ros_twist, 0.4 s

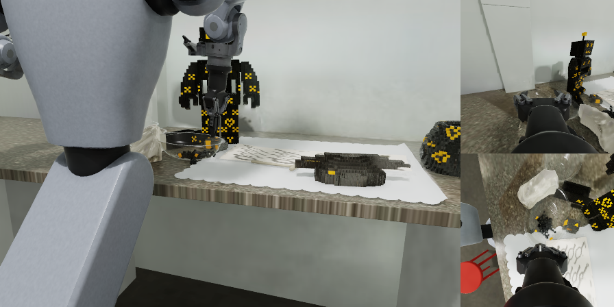R 326 -130 84, 3 10 -99, 98 -18 1, 6. L 416 330 221, 92 -26 -29, -27 -96 -1, 90. Camera -607 -448 270, 93 27 -24, 28 -96 0

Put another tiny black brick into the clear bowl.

right_twist: {linear: {x: 0.053, y: 0.098, z: -0.008}, angular: {x: -0.09, y: -0.01, z: 0.71}}
right_gripper: {position: 0.000}
left_twist: {linear: {x: 0.000, y: 0.000, z: 0.000}, angular: {x: 0.00, y: 0.00, z: 0.00}}
left_gripper: {position: 0.090}
